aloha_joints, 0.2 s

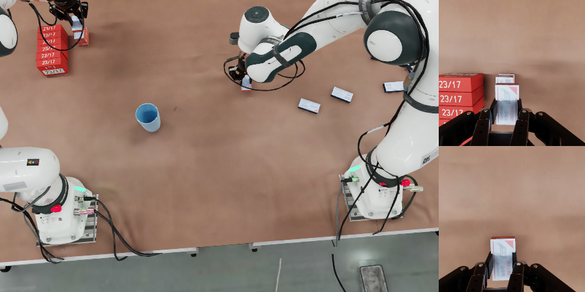R joints 27 25 16 -127 -8 151 49, 385 -133 44, -1 4 -100, 1 -100 -4, 32. L joints -2 31 -3 -102 6 133 -12, 658 493 107, 1 4 -100, 6 -100 -4, 35. Camera -277 4 1184, 34 -2 -94, -8 -100 -1
[-0.042, 0.539, -0.047, -1.780, 0.112, 2.315, -0.205, 0.39, 0.475, 0.432, 0.282, -2.210, -0.146, 2.637, 0.861, 0.36]

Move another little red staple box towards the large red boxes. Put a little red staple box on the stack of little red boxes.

[0.004, 0.579, -0.068, -1.745, 0.071, 2.311, -0.130, 0.00, 0.540, 0.496, 0.249, -2.123, -0.209, 2.596, 0.909, 0.00]
